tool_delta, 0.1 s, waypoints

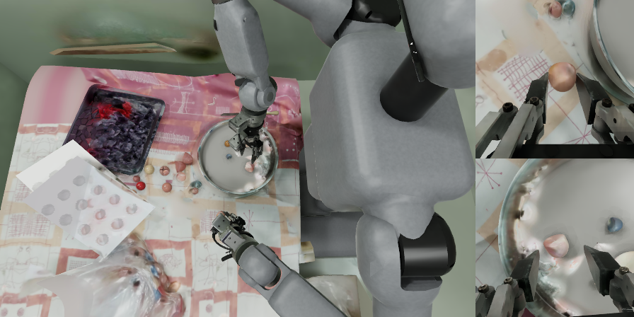R 37 975 294, -5 94 -35, -73 20 66, 51. L -53 969 84, -37 80 47, 66 -13 74, 29. Camera 1064, 0 96 29, 100 0 0

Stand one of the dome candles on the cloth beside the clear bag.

R490485519481495480502 L469443487505469506471
